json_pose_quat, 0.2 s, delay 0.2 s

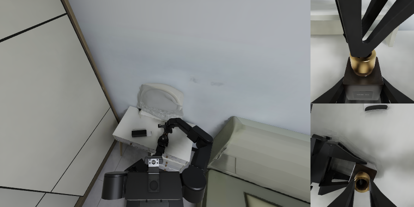R 470 -107 91, -4 29 -96, 100 0 -4, 22. L 457 -108 27, 92 -32 -24, -33 -94 -1, 46. Camera -78 -11 1206, 63 0 -78, -1 -100 -1
{"right": {"position": [0.470, -0.107, 0.091], "rotation": [0.119, -0.703, -0.695, -0.091], "gripper": 0.022}, "left": {"position": [0.457, -0.108, 0.027], "rotation": [0.102, 0.774, -0.136, 0.610], "gripper": 0.046}}

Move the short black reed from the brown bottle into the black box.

{"right": {"position": [0.469, -0.107, 0.090], "rotation": [0.120, -0.703, -0.695, -0.090], "gripper": 0.018}, "left": {"position": [0.458, -0.110, 0.028], "rotation": [0.104, 0.774, -0.133, 0.610], "gripper": 0.036}}
